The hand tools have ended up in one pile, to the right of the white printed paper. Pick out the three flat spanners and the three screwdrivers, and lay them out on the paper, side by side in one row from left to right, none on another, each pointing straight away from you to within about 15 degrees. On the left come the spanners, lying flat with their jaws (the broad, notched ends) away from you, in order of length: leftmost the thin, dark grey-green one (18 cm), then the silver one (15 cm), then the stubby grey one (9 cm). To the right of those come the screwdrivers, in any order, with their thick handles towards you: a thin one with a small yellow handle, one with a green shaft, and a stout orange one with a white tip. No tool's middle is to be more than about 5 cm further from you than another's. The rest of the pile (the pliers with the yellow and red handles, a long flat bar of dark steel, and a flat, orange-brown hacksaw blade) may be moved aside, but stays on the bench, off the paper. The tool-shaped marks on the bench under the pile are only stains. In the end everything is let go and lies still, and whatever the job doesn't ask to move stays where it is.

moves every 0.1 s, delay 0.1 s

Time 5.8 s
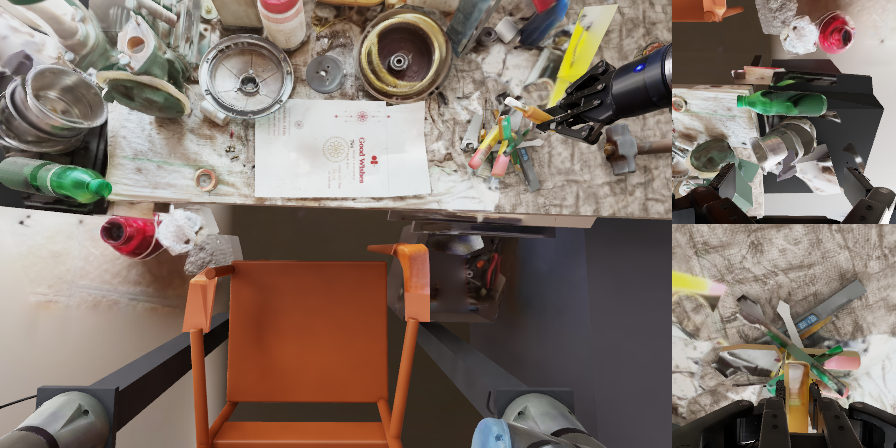C585 R593628306474596508471500404020 L349557251499589545400498502087

R423501487496535493490
R424501487495536493490
R424501487495536494490
R424501488494536495490
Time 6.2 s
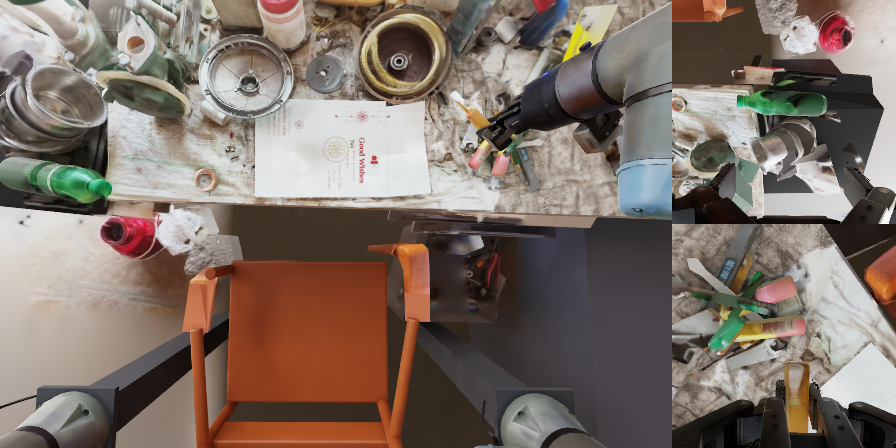C585 R567628302486598512434500425020 L349557251499589545400498502087

R423502487494536496490
R422502487493536496490
R425503487493534497490
R427504488492533498490
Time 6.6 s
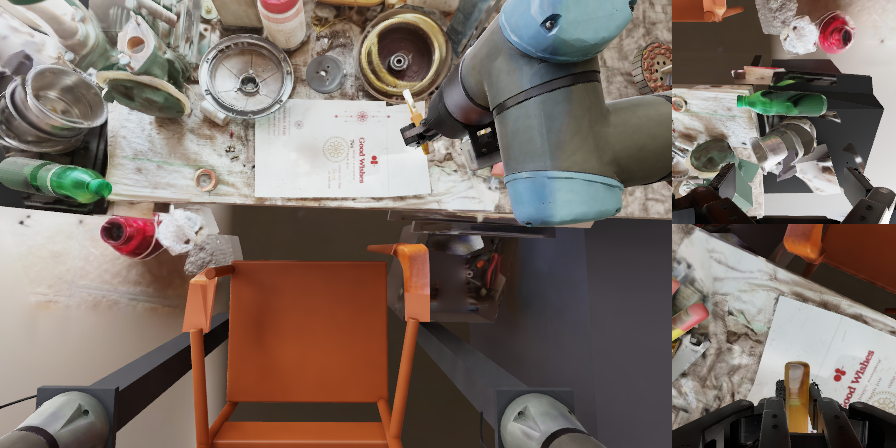C585 R535627297498600507405500468020 L349557251499589545400498502087

R444517491494526499490
R458529493496520499490
R480544496498510500490
R490550498499505500490
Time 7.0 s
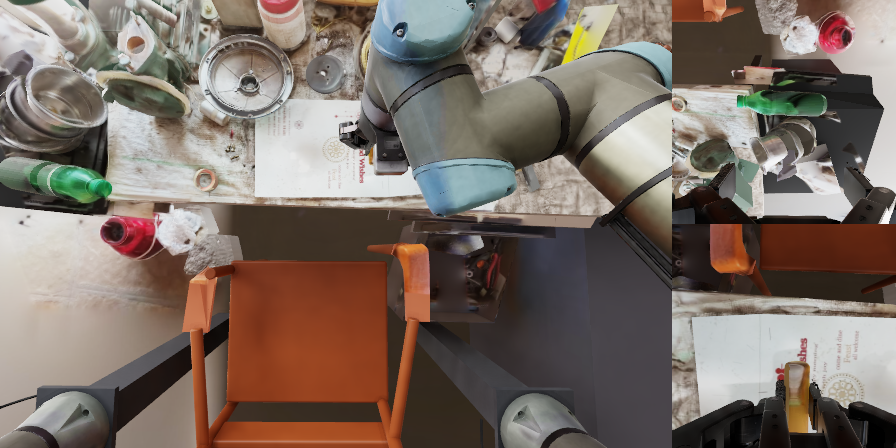C585 R515634294500600501400500499020 L349557251499589545400498502087

R499550499
R500545499
R501531499
R501522498
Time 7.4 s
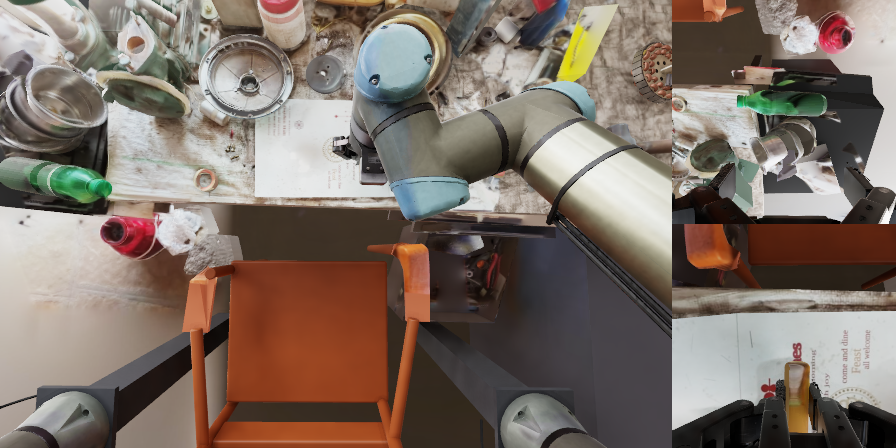C585 R513650295500600500400500502020 L349557251499589545400498502087

R501511499
R501507499
R501503499499500500515
R501502499500500500515
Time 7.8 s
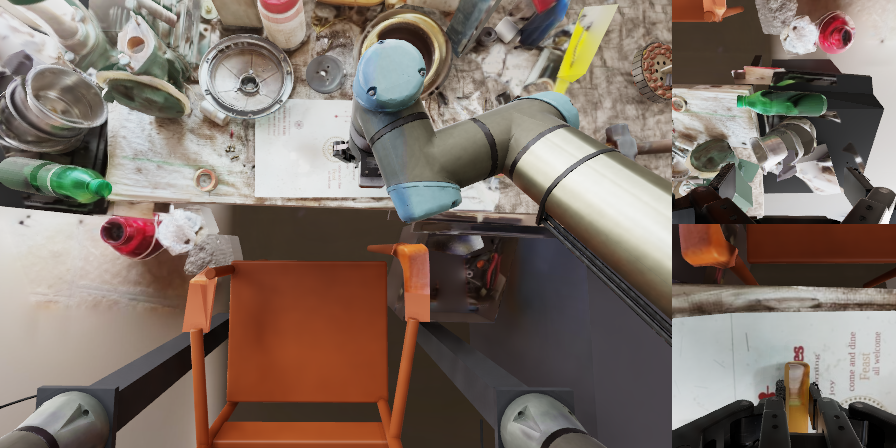C585 R514653294500600500400500502020 L349557251499589545400498502087

R501502499500500500515
R501502500500500500507
hold
hold
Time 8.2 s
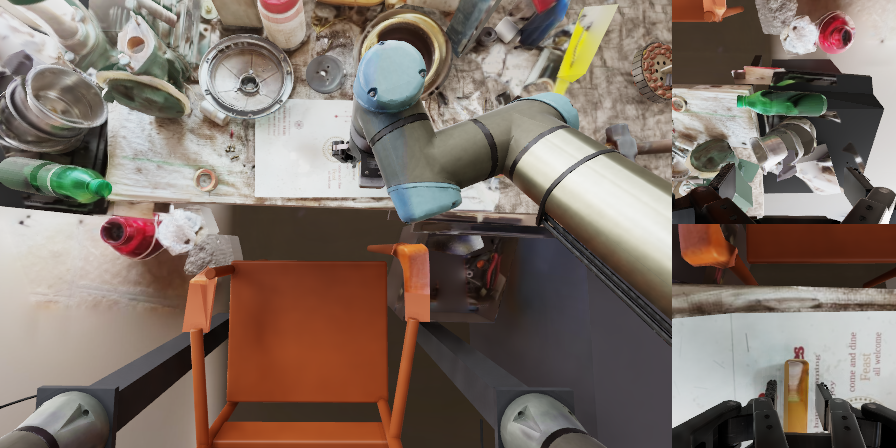C585 R514654294500600500400500502035 L349557251499589545400498502087

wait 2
R500493500
R500486500
R500463500
R501446500
R514439503499504501500
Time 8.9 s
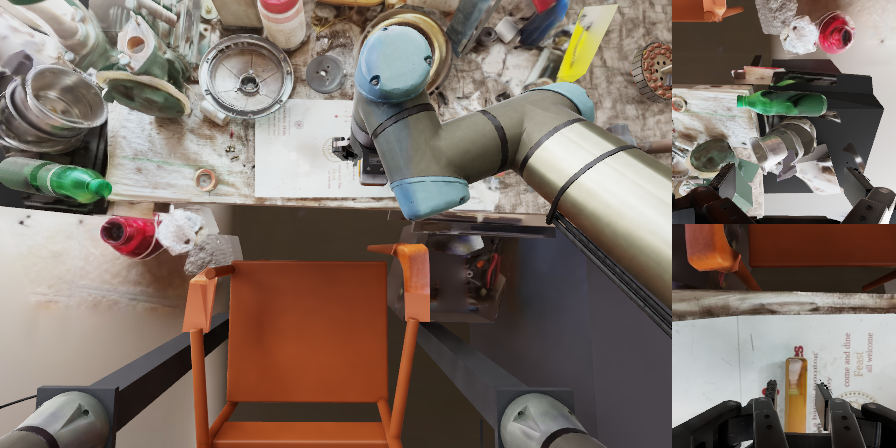C585 R514646294500600499400500502035 L349557251499589545400498502087

R527446505497507502500
R550466509495514504500
R564482511493517505500
R577496513492521506500
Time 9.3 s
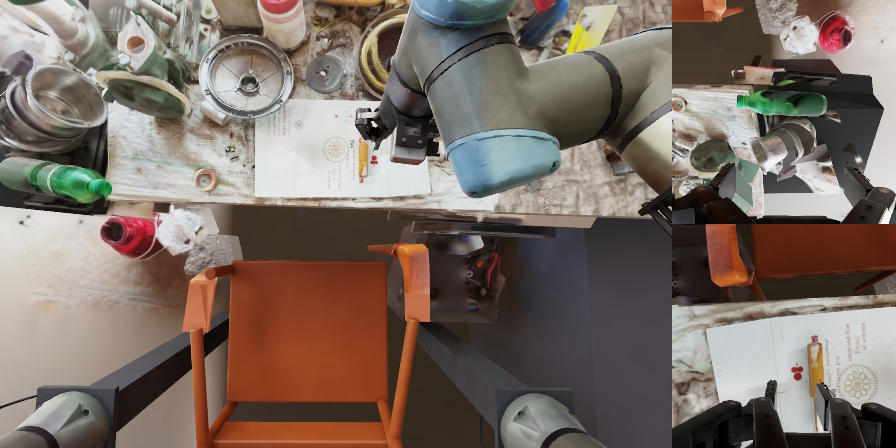C585 R526629296496600495401497513035 L349557251499589545400498502087

R579498512492521507500
R579500512493522508500
R579500512493522508500
R578500513494522508500
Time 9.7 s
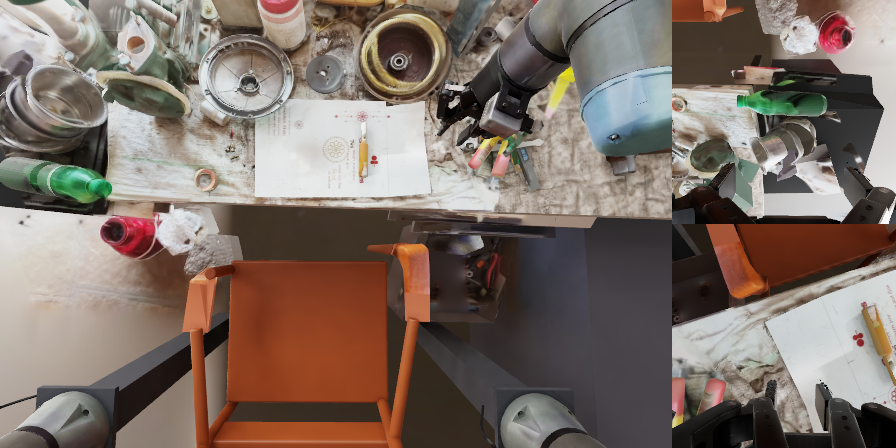C585 R555629301485598488409491540035 L349557251499589545400498502087

R579499513494522508500
R578499514495522509500
R578499514495522510500
R571500512497520509500
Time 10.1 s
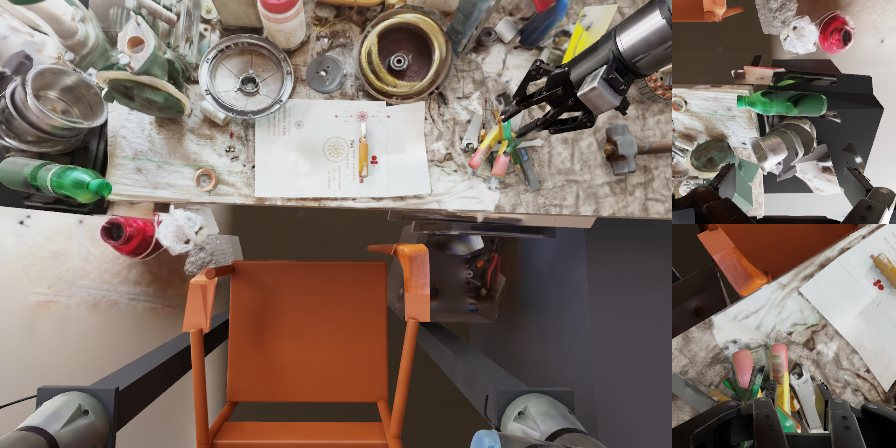C585 R580628305473595487422486561035 L349557251499589545400498502087

R564500511497519508500
R543501508498513505500
R529501506498509504500
R511501502500503502500
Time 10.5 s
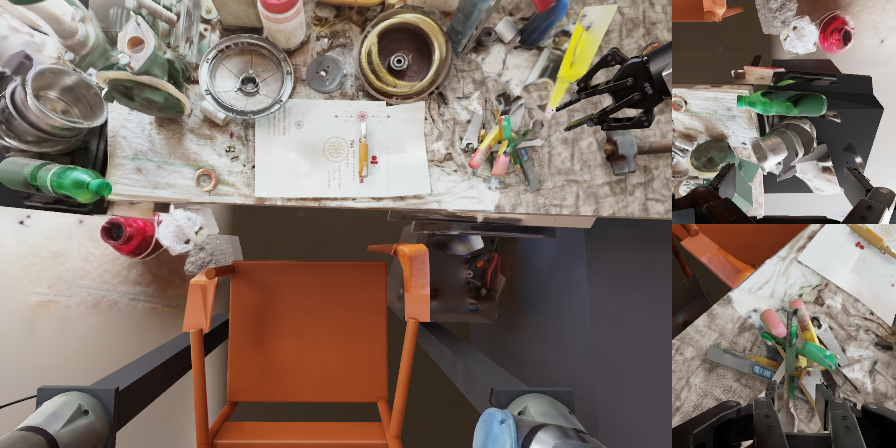C585 R605628309460591492442481579035 L349557251499589545400498502087

R506500501
hold
hold
hold
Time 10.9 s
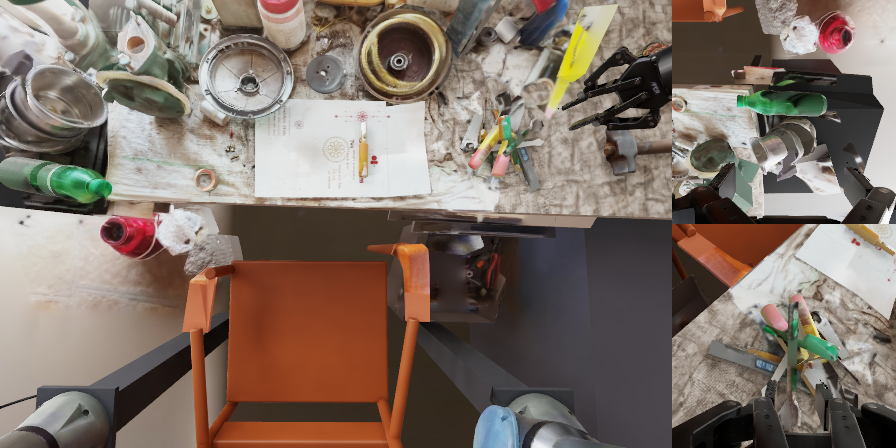C585 R607628309458591493443481580035 L349557251499589545400498502087

R497506499499500499500
R494513499
R487528497498499498500
R482539496497499499500
R481541495497499499500
R484537496
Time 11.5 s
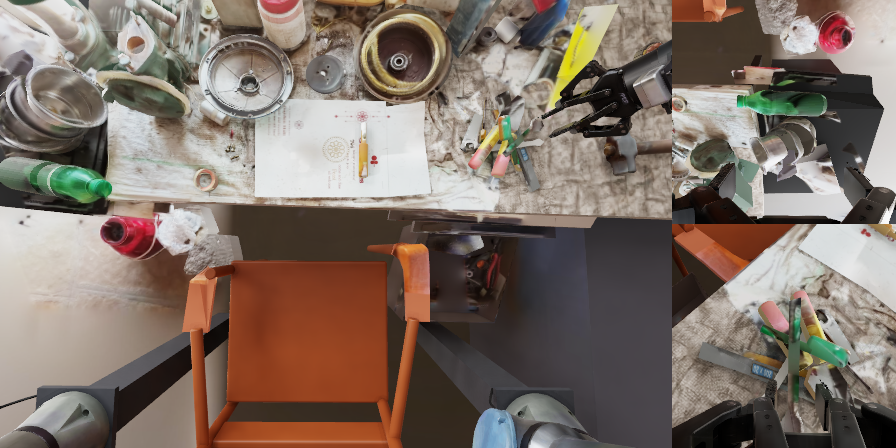C585 R602638309460591490442483580035 L349557251499589545400498502087

R489526496
R492518497
R496508498
R498505499
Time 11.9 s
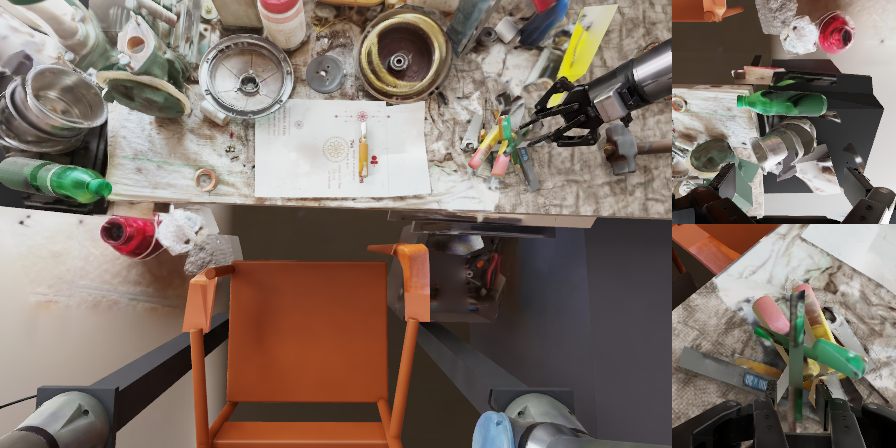C585 R599646308460591489442484580035 L349557251499589545400498502087

R499502499500500500464
R499502499500500500464
R499502499500500500467
R499501500500500500483
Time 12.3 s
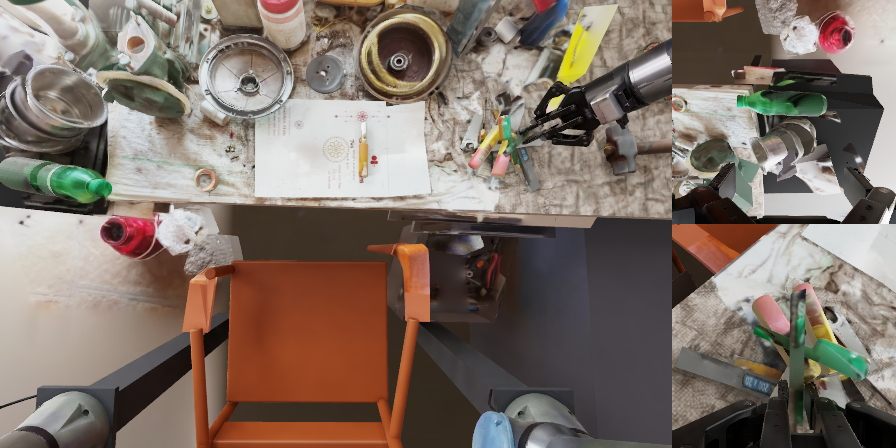C585 R598647308460591489442484580014 L349557251499589545400498502087

R499501499500500500488
R499501499500500500488
R501496500500500500488
R503491500
R502479500
